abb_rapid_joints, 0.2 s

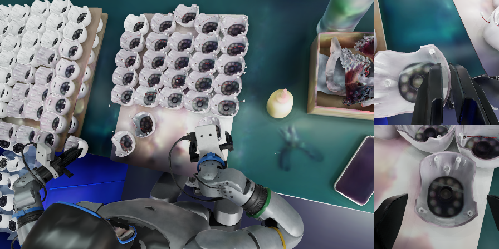R joints -24 -38 38 -45 95 43 -73, 231 -59 44, 65 24 -72, 30 -95 -5, 81. L joints 48 50 53 -1 -40 23 -65, 126 354 56, 71 -33 -62, -28 -94 18, 8. Camera 168 -186 709, 12 29 -95, 17 -95 -27
T_ROB_R: MoveAbsJ [-24.1,-38.5,37.5,-44.5,95.0,42.7,-72.9], vmax, fine, tool0;
T_ROB_R: g_MoveTo 80.6;
T_ROB_L: MoveAbsJ [47.9,49.6,53.3,-1.4,-39.6,22.7,-65.4], vmax, fine, tool0;
T_ROB_L: g_MoveTo 8.2;

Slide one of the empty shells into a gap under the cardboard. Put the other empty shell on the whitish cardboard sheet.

T_ROB_R: MoveAbsJ [-15.5,-48.9,26.8,-45.8,89.5,40.0,-48.0], vmax, fine, tool0;
T_ROB_R: g_MoveTo 81.4;
T_ROB_L: MoveAbsJ [47.3,51.0,53.7,1.8,-39.2,21.2,-66.7], vmax, fine, tool0;
T_ROB_L: g_MoveTo 0.0;
